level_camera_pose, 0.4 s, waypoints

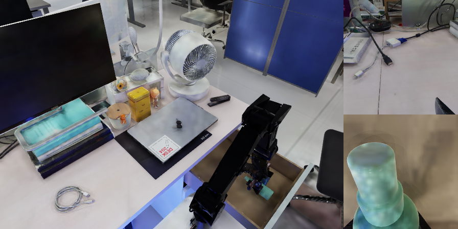R 372 871 505, 20 96 -22, 72 1 70, 44. L -502 581 73, -60 19 77, 79 1 61, 87. Camera 921, 0 67 75, 100 0 0
R593718376520596478572501570044 L374645268440519577579501561087

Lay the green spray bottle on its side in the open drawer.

R593719375520595477572502570000
